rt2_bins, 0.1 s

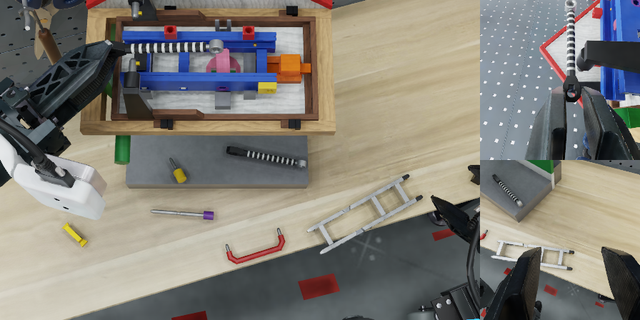R 205 -195 138, 72 32 -61, 40 -91 0, 49. L 347 113 322, 51 -86 -1, -11 -5 -99, 13. Camera 116 59 791, 26 -6 -96, -24 -97 0

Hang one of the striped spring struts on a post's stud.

0 128 128 128 128 128 128 104 129 125 127 128 126 128 255
